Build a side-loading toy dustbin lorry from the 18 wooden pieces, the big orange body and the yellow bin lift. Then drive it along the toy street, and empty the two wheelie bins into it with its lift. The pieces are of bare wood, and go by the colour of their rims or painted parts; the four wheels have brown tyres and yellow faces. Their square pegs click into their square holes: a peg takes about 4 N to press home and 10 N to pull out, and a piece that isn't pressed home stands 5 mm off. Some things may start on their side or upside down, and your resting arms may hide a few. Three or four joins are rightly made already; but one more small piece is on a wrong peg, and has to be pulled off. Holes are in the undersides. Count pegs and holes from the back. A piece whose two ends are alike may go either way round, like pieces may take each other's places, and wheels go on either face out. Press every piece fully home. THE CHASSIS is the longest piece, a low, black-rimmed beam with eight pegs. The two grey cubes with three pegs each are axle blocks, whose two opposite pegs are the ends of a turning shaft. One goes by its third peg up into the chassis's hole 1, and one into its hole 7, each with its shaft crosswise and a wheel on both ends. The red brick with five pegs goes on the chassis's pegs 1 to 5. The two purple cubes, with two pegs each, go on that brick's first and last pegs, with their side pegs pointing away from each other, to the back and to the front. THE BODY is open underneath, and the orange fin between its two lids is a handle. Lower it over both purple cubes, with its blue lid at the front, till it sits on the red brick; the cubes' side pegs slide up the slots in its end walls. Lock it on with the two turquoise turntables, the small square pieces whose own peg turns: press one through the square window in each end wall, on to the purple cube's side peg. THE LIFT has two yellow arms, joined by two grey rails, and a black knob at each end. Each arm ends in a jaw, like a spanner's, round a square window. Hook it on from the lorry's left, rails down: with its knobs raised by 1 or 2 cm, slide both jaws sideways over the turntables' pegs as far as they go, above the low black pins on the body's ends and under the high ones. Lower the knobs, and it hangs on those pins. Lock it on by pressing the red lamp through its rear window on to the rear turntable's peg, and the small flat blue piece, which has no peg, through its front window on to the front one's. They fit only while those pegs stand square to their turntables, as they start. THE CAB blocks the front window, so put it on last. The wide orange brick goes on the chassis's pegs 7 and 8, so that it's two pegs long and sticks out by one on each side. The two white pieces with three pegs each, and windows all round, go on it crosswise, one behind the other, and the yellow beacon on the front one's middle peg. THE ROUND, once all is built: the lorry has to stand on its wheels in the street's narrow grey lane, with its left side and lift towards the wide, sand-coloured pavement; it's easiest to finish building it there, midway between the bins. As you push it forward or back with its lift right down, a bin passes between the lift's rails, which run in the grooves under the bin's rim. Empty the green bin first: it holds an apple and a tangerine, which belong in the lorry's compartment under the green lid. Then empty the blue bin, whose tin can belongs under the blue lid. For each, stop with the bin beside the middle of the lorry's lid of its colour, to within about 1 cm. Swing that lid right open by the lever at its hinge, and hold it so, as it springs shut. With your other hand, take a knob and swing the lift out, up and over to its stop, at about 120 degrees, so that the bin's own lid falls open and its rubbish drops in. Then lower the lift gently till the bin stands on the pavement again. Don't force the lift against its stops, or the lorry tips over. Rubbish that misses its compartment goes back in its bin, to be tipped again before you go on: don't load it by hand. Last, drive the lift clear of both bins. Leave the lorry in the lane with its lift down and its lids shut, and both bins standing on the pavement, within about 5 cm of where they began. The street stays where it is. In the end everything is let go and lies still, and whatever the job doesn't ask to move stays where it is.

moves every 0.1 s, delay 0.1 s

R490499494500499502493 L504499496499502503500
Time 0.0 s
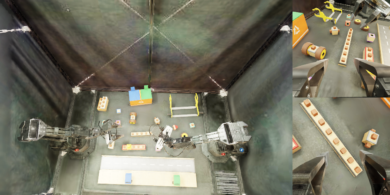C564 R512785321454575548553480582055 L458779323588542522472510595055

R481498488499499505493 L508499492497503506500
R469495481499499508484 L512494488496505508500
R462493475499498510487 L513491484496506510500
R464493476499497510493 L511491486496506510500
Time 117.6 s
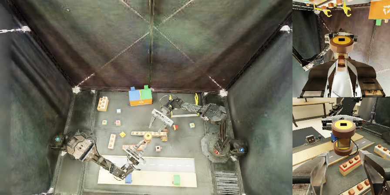C564 R506763318441501420420498559054 L495763303558497581581499442013

R496506487496500499500 L502498495
R496507488497500499500 L502498496
R495506488497500498500 L502498495
R496507488497500498500 L501498496
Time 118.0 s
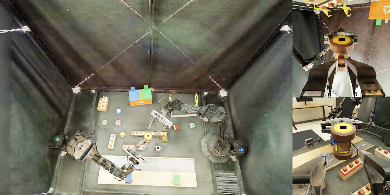C564 R505762315440500420420498560054 L496763303558497581581499442013

R497507491497500498500 L502497495
R499507493497499498500 L502498495
R501508495498499498500 L502498496
R501507496 L501499495
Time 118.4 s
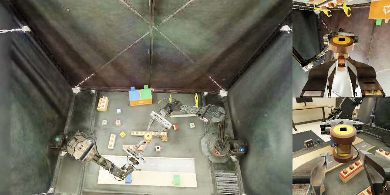C564 R504762314440499420420498560054 L496763303558497581581499442013

R501507496 L502498496
R501506494 L501497496
R501506495 L501498495
R501504496 L502498495
R500504498 L502498495
R501504498 L501499495
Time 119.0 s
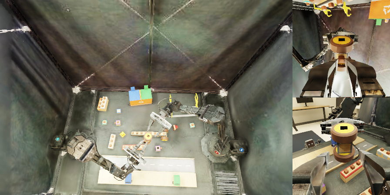C564 R504763313441499420420500559054 L496763303558497581581499442013

R501504498 L502498495
R501503499 L501498495
R501502500 L502498495
R500502499 L501498495
R501502498 L501498496
R501502499 L501498496
R501502498 L501498496
R501502498 L502498495
R500502498 L501498495
R500502499 L501497496
L502498496
L501498496
L501498497
L502497496
L502498495
R495501495500499499500 L501498496
R491499493501499499500 L501498496
R490498491 L501497496
R490496493 L501497496
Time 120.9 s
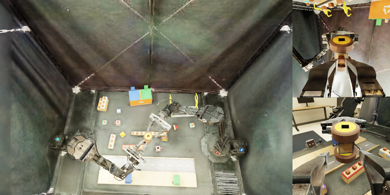C564 R502764310442500419419501558054 L496763303558497581581499442013

R490497495 L501498496
R491496495501500500500 L502498496
R492497496 L501498496
R492497495 L501498495
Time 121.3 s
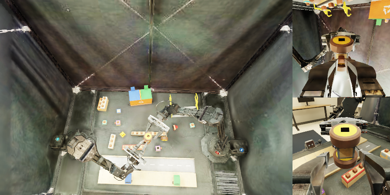C564 R500764308442500419419501558054 L496763303558497581581499442013

R492496494 L501498496
R494497496 L501498496
R495497498 L501498496
R496496501 L502498496
